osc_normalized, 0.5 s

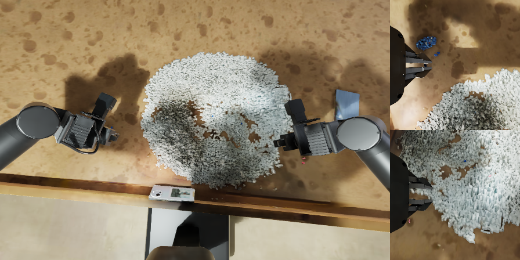R 354 -358 41, 6 3 -100, 25 -97 -2, 29. L 361 287 37, 9 -3 -100, -36 -93 0, 10. Camera 252 -27 762, 19 0 -98, 3 -100 1

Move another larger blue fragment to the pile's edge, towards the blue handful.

[0.403, 0.614, -0.010, 0.021, 0.028, 0.210, 0.43, 0.062, 0.120, -0.127, -0.011, -0.020, 0.126, 1.00]
